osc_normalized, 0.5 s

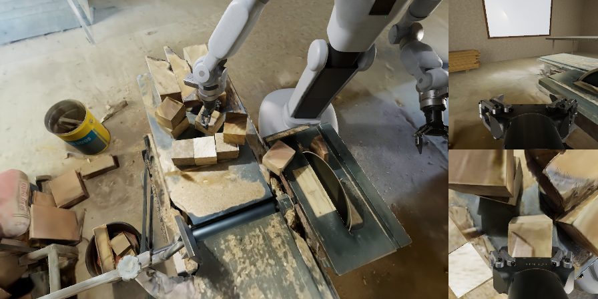R 351 -604 46, -1 -1 -100, -90 44 0, 83. L 539 227 113, 95 -12 -27, -13 -99 -3, 102. Camera 923 -545 918, -45 0 -89, 0 100 0

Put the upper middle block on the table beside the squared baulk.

[0.000, 0.003, -0.009, 0.002, -0.001, -0.004, -0.39, 0.000, 0.000, 0.000, 0.000, 0.000, 0.000, -1.00]
